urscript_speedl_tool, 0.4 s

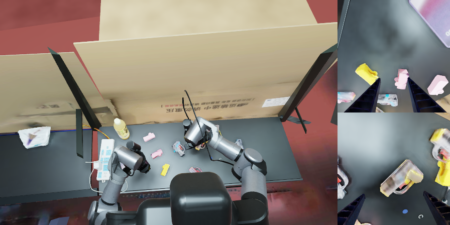R 168 1313 334, 11 99 9, 90 -14 42, 102. L -129 1280 218, 16 99 5, -61 6 79, 49. Camera 1367, 0 93 37, 100 0 0

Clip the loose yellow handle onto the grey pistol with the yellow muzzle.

speedl(in_tool([0.003, 0.001, 0.006, 0.05, -0.04, -1.18]), a=5) # right
rq_move(0) # right
speedl(in_tool([-0.038, -0.100, 0.064, -0.17, -0.07, -0.47]), a=5) # left
rq_move(136) # left
